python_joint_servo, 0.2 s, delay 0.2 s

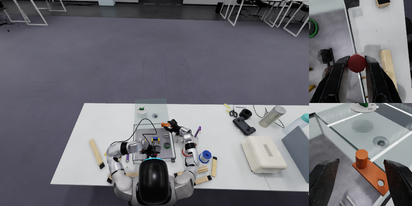R joints -47 -37 17 31 27 27 44, 437 -109 133, 62 67 -40, 74 -68 0, 50. L joints -76 39 -45 -30 -54 82 -45, 201 -20 153, -8 -49 -87, -99 16 0, 17. Camera -108 13 1027, 65 -3 -76, -3 -100 2
right.servo_j([-0.819, -0.644, 0.300, 0.548, 0.480, 0.463, 0.765])
right.gripper.move(0.050)
left.servo_j([-1.330, 0.674, -0.790, -0.529, -0.935, 1.438, -0.780])
left.gripper.move(0.017)

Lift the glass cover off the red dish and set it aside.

right.servo_j([-0.786, -0.684, 0.284, 0.510, 0.490, 0.480, 0.786])
left.servo_j([-1.351, 0.620, -0.813, -0.492, -0.923, 1.434, -0.771])
left.gripper.move(0.000)
